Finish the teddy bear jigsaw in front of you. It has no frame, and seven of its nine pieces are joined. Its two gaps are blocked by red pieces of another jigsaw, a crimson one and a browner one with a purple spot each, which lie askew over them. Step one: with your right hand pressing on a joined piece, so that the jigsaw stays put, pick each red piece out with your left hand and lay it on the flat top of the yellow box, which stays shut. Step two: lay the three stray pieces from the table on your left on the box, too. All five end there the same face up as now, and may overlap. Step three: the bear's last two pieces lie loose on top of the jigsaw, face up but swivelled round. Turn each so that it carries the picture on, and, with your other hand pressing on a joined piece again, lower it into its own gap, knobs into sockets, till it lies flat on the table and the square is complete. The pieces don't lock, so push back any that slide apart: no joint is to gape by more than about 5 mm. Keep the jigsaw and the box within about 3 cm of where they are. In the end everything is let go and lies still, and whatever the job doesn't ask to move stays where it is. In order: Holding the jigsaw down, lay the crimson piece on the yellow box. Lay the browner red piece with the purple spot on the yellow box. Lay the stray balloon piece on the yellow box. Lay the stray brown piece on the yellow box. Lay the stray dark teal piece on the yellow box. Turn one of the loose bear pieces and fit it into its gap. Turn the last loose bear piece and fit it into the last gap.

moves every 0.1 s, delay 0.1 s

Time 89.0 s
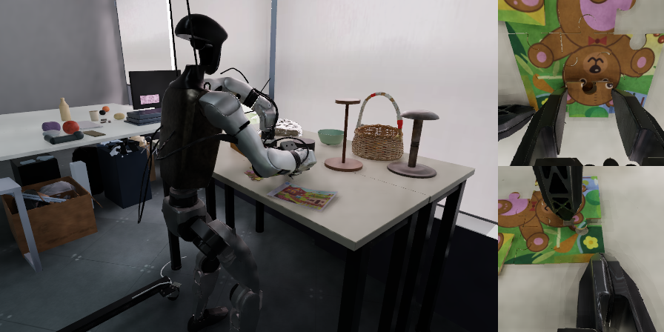C519 R531595514468554578591496541000e515561444 L518594523501600498456502590039e485521532

hold
L502503499
L503505499
L502504499
hold
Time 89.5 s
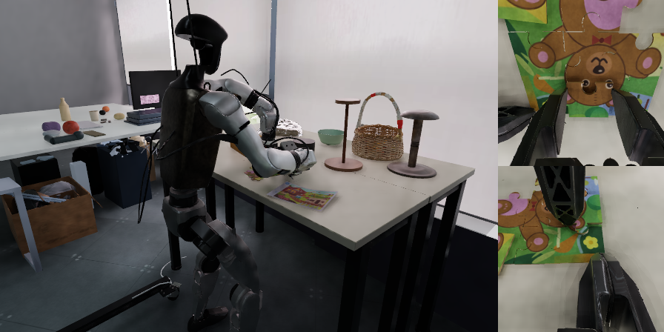C519 R531595514468554578591496541000e515561444 L519595523501600498456503590039e485522532

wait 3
L499499500
L499497501500501500500
L499497501
L500497500
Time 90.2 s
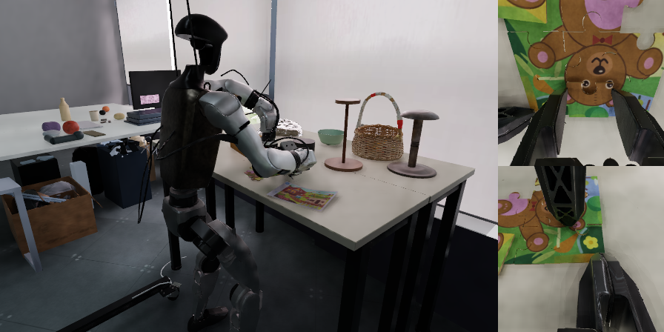C519 R531595514468554578591496541000e515561444 L519595523500600498456502590039e485522532

L501499500
L501500500
hold
hold
hold
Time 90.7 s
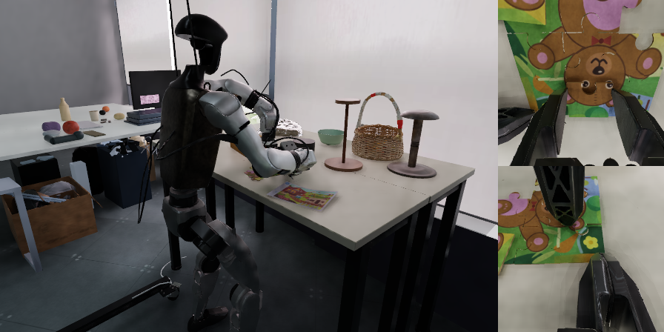C519 R531595514468554578591496541000e515561444 L519595523501600498456502590039e485522532

hold
L501498501
L501497501
L501497501
L501497500
L501499500
L501500500
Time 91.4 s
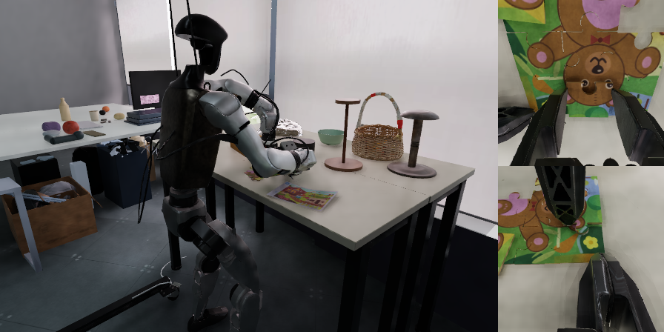C519 R531595514468554578591496541000e515561444 L519595523501600498457502590039e485522532

hold
hold
hold
hold
L500499500
L500498500
hold
hold
L500499499
L500501499
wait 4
L500500500500500500514
L500500500500500500507
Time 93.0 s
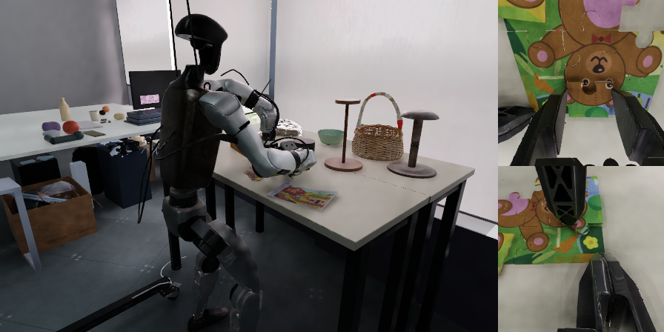C519 R531595514468554578591496541000e515561444 L519595523501600498457502590044e485522531

hold
hold
hold
hold
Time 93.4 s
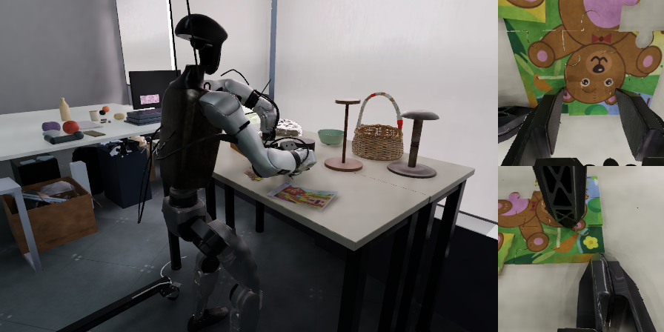C519 R531595514468554578591496541000e515561444 L519594523501600498457502590046e485522532

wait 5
L500498500
L500495500
L500495500
L500496499
L501498502500500500471
L503498505500500500471
L504498508500500500484
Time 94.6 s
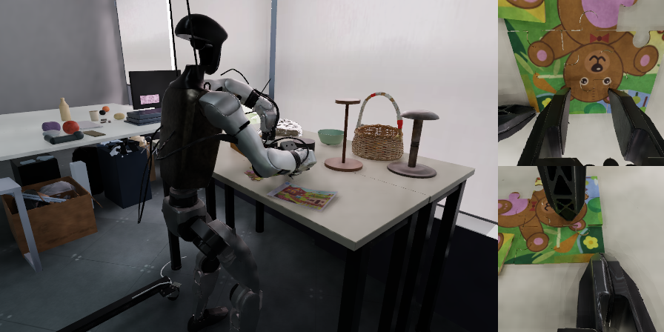C519 R531595514468554578591496541000e515561444 L519594524501600498456502590019e485522531

L503499508
L503500508
L503500509
L502500507
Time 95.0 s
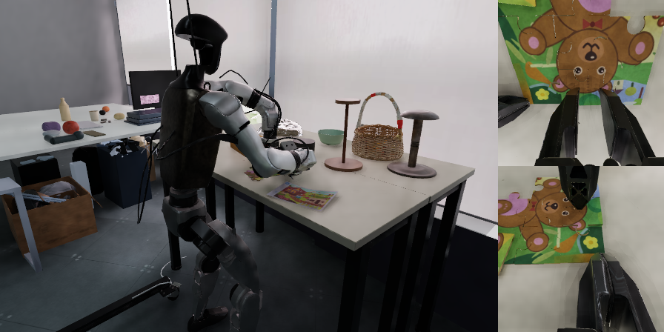C519 R531595514468554578591496541000e515561444 L521594526501600498457503590018e486524531

L500499505
L499499502
hold
hold
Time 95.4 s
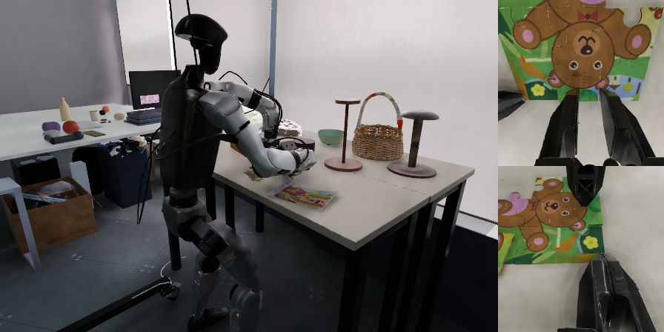C519 R531595514468554578591496541000e515561444 L521594527500600498457502590018e486525530

L499500502
L499500502
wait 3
L500501502
L500502502
L500502502
L499503500
L498504499
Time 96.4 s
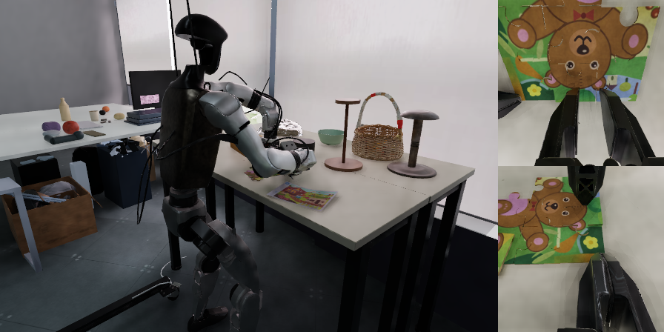C519 R531595514468554578591496541000e515561444 L521594528501600498456502590018e486525530

L498504499
L498504499
L498504500
L498504500
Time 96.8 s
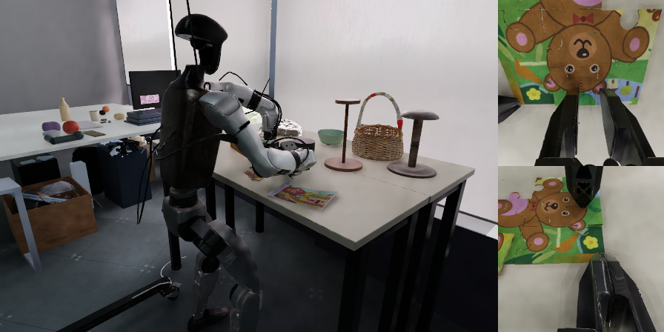C519 R531595514468554578591496541000e515561444 L521595528501600498457502590018e486525530

L498504500
L500500500
hold
hold
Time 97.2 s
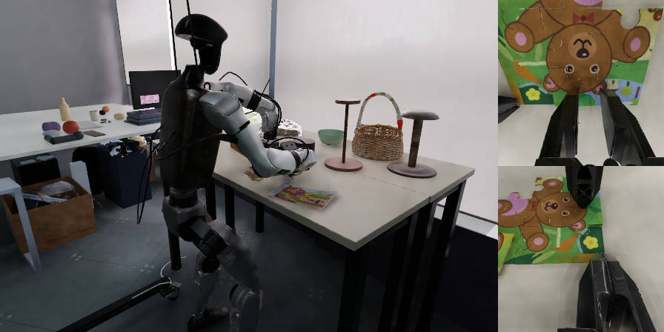C519 R531595514468554578591496541000e515561444 L521595528501600498457502590018e486525530

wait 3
L499502499
L499502499
L499502500
L499502500
L499502500
hold
